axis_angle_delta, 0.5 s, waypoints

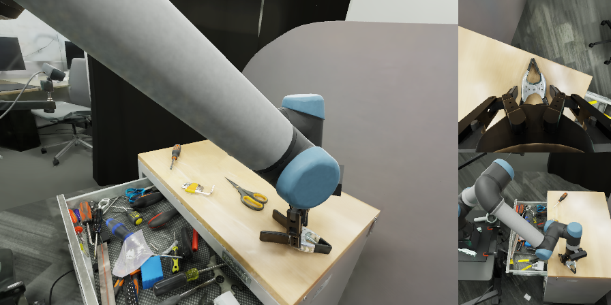R 721 -195 31, 7 -18 -98, -93 -38 0, 70. Camera 318 -375 390, 61 68 -41, 77 -64 9

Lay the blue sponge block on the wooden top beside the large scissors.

position: -2.8 2.0 5.5; rotation: 0.38 0.92 0.12 0.1; gripper: 6.5
